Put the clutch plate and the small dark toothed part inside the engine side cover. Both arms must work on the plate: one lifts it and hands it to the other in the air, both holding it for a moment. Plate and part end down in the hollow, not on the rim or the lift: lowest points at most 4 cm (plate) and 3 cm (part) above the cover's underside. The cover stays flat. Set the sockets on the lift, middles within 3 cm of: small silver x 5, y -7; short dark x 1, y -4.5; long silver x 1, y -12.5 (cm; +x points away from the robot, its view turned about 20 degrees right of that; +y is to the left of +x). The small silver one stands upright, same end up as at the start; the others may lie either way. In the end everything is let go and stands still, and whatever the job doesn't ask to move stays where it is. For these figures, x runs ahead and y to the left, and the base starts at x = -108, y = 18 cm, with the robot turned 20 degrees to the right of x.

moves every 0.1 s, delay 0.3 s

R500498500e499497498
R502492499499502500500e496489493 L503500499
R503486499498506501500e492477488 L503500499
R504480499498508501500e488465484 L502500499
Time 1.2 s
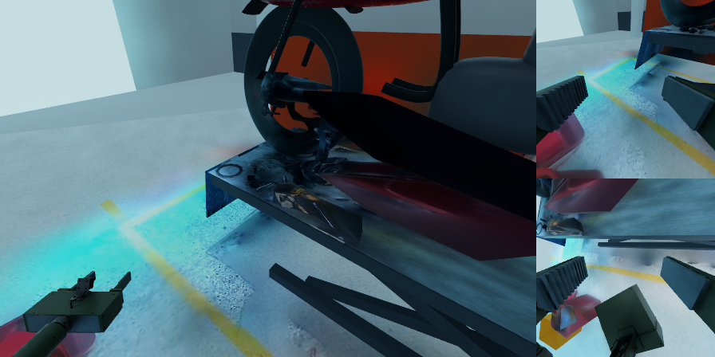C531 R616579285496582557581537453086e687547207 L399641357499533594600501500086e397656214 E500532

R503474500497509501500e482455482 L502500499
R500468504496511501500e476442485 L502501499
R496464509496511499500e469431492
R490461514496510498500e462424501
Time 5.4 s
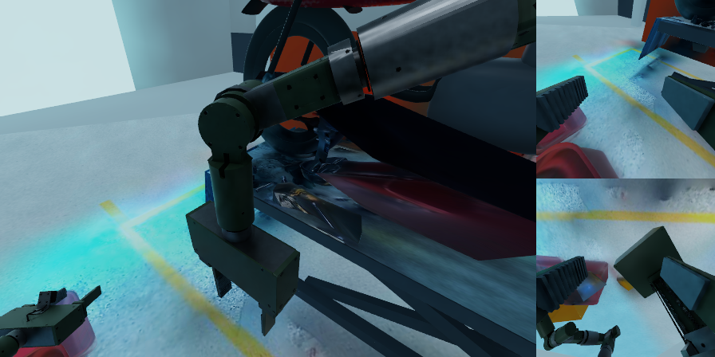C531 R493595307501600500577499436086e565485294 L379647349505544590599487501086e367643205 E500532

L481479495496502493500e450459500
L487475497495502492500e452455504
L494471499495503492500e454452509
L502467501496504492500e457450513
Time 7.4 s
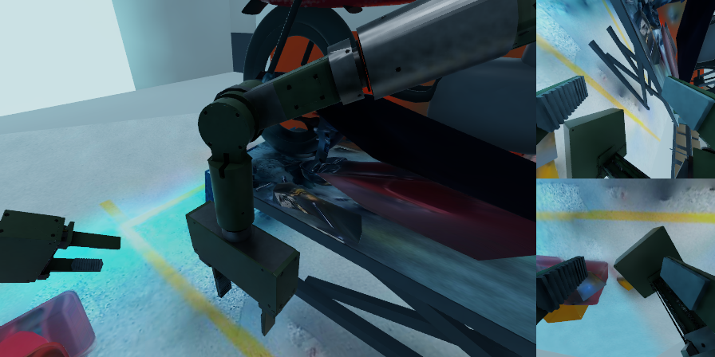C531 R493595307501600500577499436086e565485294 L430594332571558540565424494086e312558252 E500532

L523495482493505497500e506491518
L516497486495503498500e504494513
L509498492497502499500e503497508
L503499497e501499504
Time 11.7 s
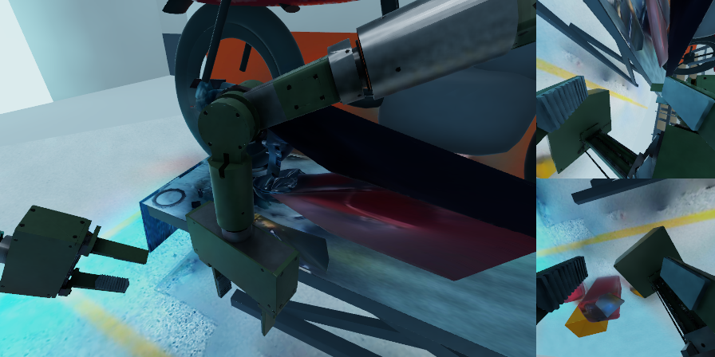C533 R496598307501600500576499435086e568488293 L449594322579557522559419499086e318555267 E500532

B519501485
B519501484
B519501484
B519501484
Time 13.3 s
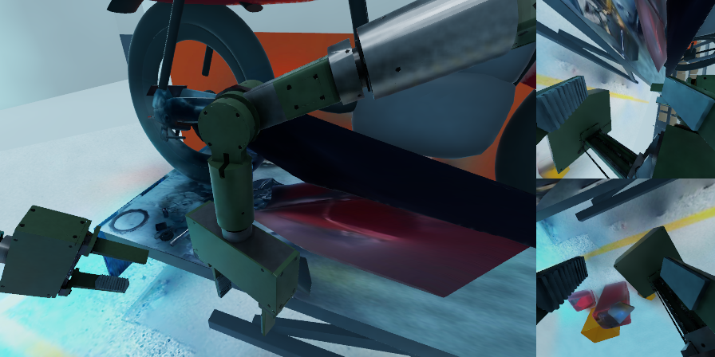C532 R490595307501600500576499435086e562485293 L443591322579557521559419498086e312551267 E500532

B519501484
B519501485
B519501485
B519501485
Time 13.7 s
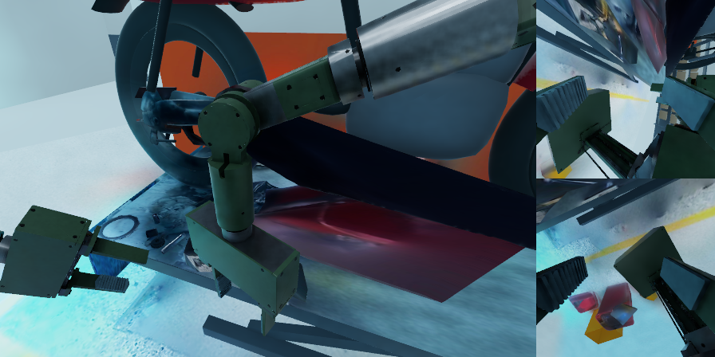C532 R492598306501600500577499436086e564488292 L445594320579557522559419499086e315554264 E500532

B519501485
B519501484
B519501484
B519501484
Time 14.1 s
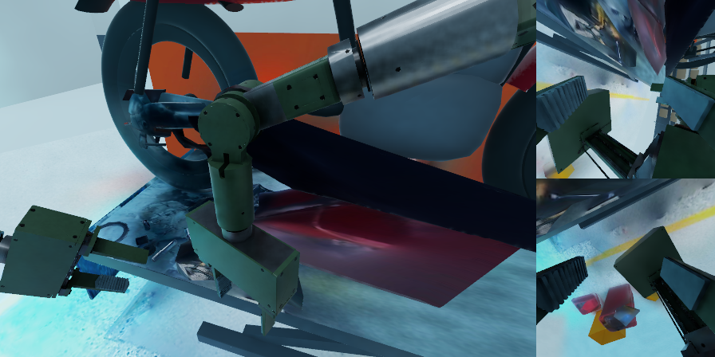C532 R490596307501600500577499436086e562486293 L443591321579557522559419499086e312552266 E500532

B519501484
B519501485
B519501485
B519501485
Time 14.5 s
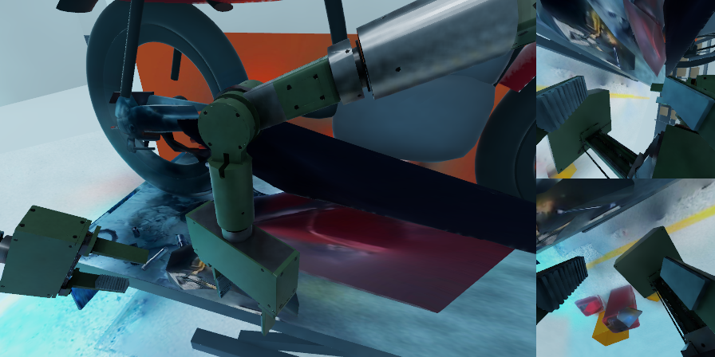C533 R492596309501600500577499436086e564486295 L445592322579557522559419499086e314552266 E500532

B519501485
B519501485
B519501485
B519501485
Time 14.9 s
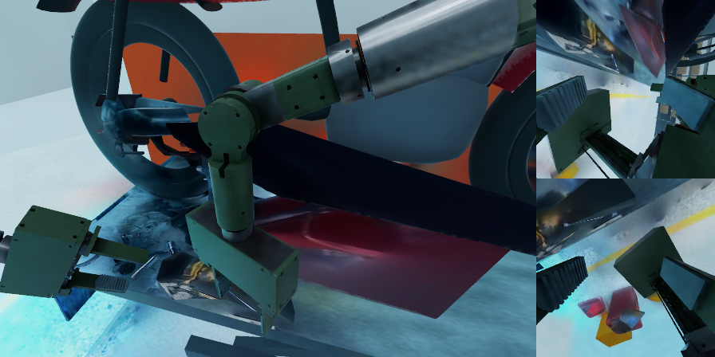C532 R490596308501600500577499436086e562486294 L443592322579557522559419499086e312552266 E500532

B519501485
B519501484
B519501484
B519501484
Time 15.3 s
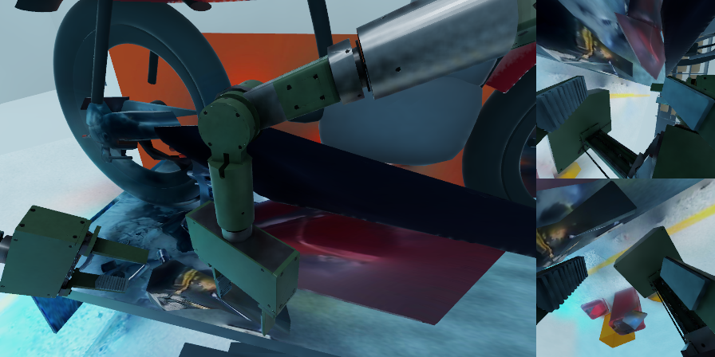C531 R496596308501600500576499435086e568486294 L449591323579557521559419498086e318552268 E500532

B519501485
B519501485
B519501485
B519501485
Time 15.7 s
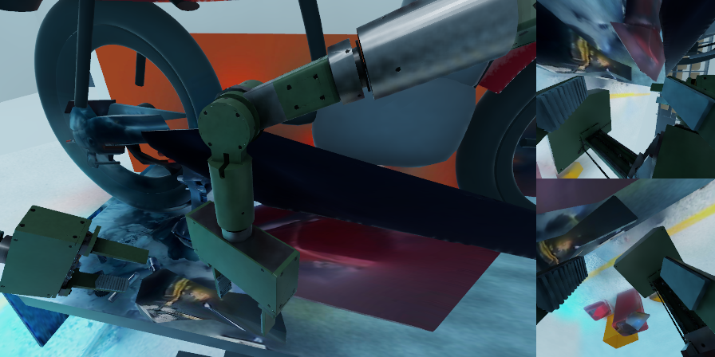C531 R492594308501600500577499436086e564485295 L445590322579557522559419499086e315551266 E500532

B519501484
B519501484
B519501484
B519502485
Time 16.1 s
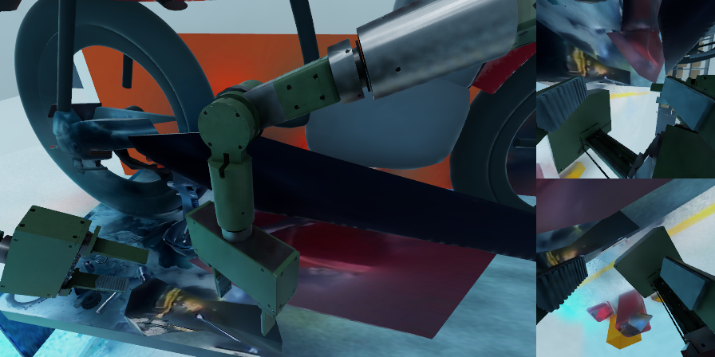C532 R492595309501600500576499435086e564485295 L445590323579557521559419498086e314551269 E500532

B519502485
B519502485
B519501485
B519501485
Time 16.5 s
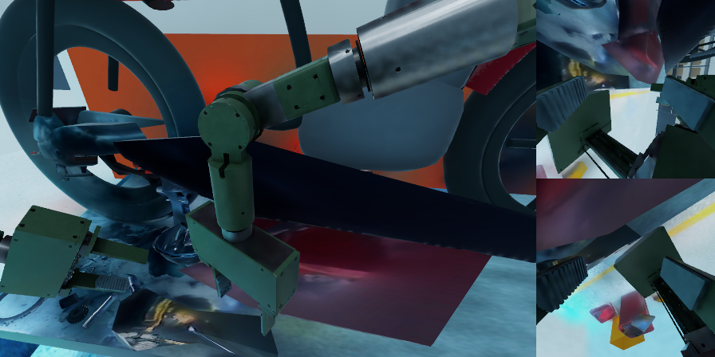C533 R491601304501600500578499437086e564491292 L444597318579557523559419500086e314558261 E500532

B519501485
B519501484
B519501484
B519501484
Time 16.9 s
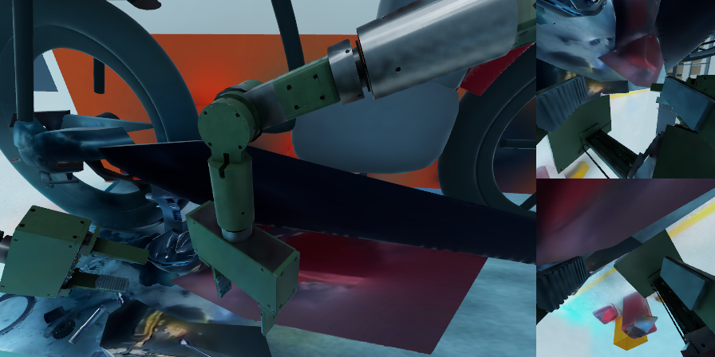C532 R492597309501600500576499435086e564487294 L445593323579557521559419498086e314553268 E500532

B519501485
B519502485
B520502485
B515506489
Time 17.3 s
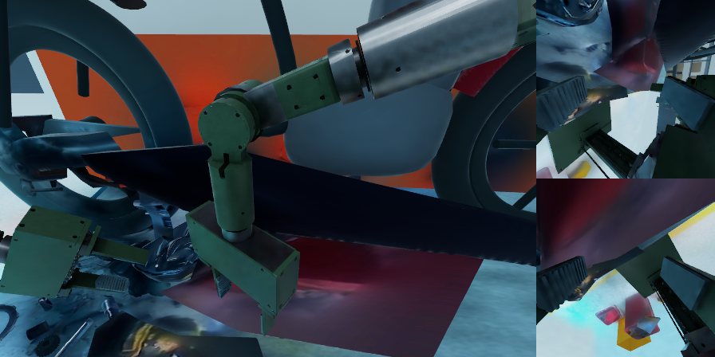C532 R493599305501600500576499435086e565489291 L446594320579557521559419498086e315555265 E500532

B510510494
B505514497
B501517499
B500519500
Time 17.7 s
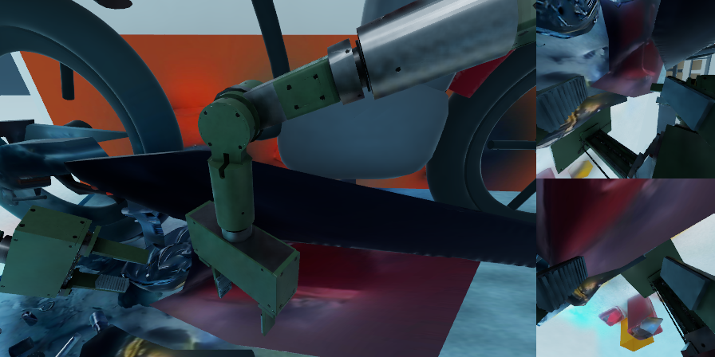C531 R491594309501600500577499437086e563485295 L444590322579557523559419499086e313551264 E500532

B499520501
B499520501
B499520501
B500519501
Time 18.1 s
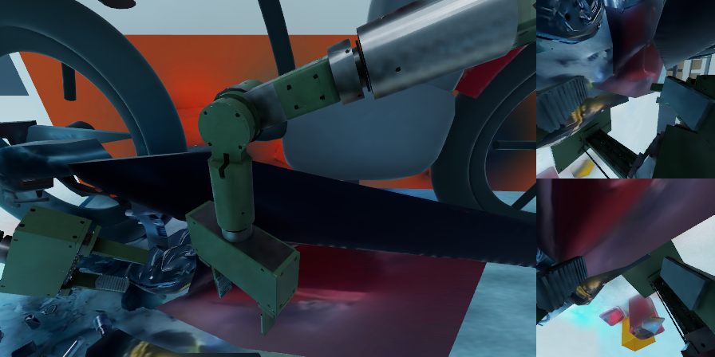C532 R490597304501600500577499436086e562487290 L442593317579557522559419499086e312553261 E500532

B500519501
B500519501
B499520501
B499520501
